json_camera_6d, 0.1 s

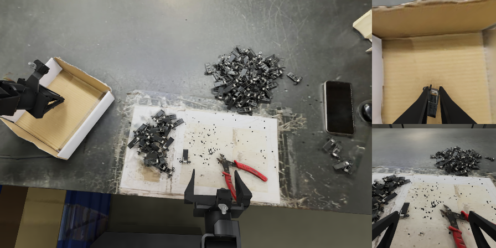R 71 124 504, 3 -78 63, 100 3 -1, 99. L -385 -76 622, 28 -11 95, 81 56 -17, 15. Camera 600, -1 -29 -96
{"right": {"position": [0.071, 0.124, 0.504], "rotation": [0.014, -0.627, -0.779, 1.000, 0.030, -0.006], "gripper": 0.099}, "left": {"position": [-0.385, -0.076, 0.622], "rotation": [0.513, -0.823, -0.244, 0.812, 0.557, -0.173], "gripper": 0.015}}

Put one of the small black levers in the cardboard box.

{"right": {"position": [0.071, 0.124, 0.504], "rotation": [0.014, -0.627, -0.779, 1.000, 0.030, -0.006], "gripper": 0.099}, "left": {"position": [-0.370, -0.076, 0.627], "rotation": [0.534, -0.810, -0.242, 0.796, 0.578, -0.180], "gripper": 0.000}}
